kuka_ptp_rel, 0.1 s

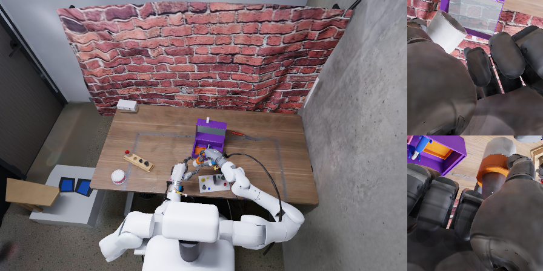R joints -36 -57 -43 -144 -11 -43 21, 456 6 204, -1 45 -89, -100 -1 1, 41, tips -63 -139 235, -61 -192 236, -28 -144 134, -8 -148 132, 10 -153 129. L joints 75 39 39 -133 29 29 41, 441 42 181, 59 -58 -56, 79 55 26, 61, tips -74 131 220, -75 203 220, -32 146 134, -10 144 129, 6 152 117. Camera -191 -40 1440, 56 3 -83, 8 -100 2

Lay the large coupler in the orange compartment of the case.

R: GRIP(0.0)
L: PTP_REL {A1 -0.50, A2 -0.43, A3 0.38, A4 0.47, A5 0.16, A6 0.14, A7 -0.12}
L: GRIP(62.9)
